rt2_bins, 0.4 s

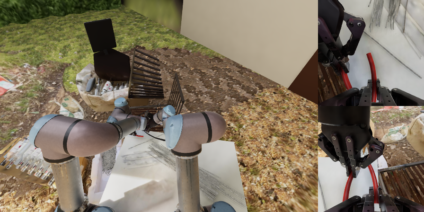R 595 116 33, 13 63 -77, 98 -20 0, 10. L 553 183 30, -8 -16 -98, -89 45 0, 10. Camera -106 20 974, 71 -2 -71, -4 -100 -1

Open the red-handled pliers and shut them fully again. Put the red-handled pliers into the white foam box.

0 132 129 128 129 128 136 255 127 129 128 128 128 120 255
